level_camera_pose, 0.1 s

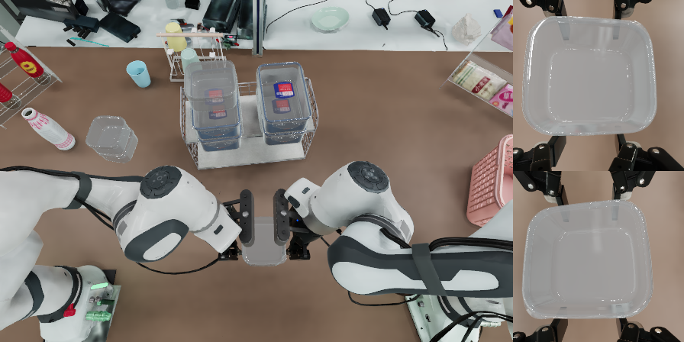R 81 751 125, -32 94 -15, -2 15 99, 57. L -47 752 125, 33 94 -13, 2 -14 -99, 57. Camera 909, 0 91 40, 100 0 0
R520688281468594485498515599057 L488688281533594487502486401057

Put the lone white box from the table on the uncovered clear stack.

R519674290466593486497514599056 L492674290535593488503486401057
